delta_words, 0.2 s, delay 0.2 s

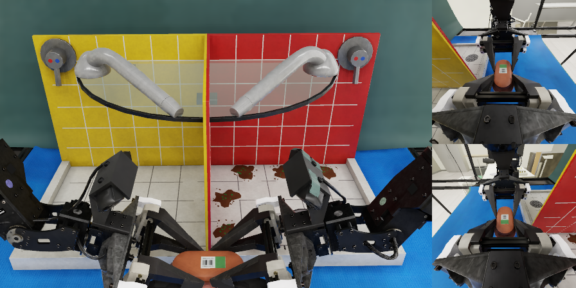R 3 402 364, -96 29 -1, -1 0 100, 44. L -27 405 364, 94 35 1, 0 1 -100, 44. Camera 508, 0 52 85, 100 0 0

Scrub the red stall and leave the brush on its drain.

R right 2 down 2 tipaway 0 close 44 L right 0 open 18
